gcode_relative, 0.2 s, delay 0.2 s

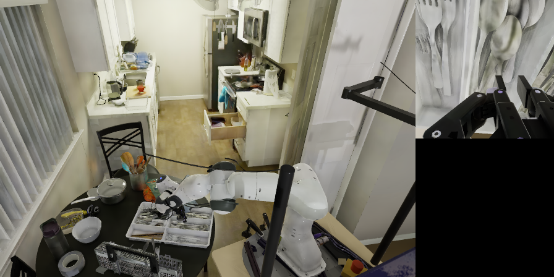R 518 355 73, -12 -31 -94, 94 -35 -1, 21. Camera -521 617 1291, 80 -32 -51, -37 -93 0

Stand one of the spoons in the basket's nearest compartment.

G91 G1 X-2.1 Y-5.7 Z-14.1 A-0.2 B0.0 C1.3 S21.6
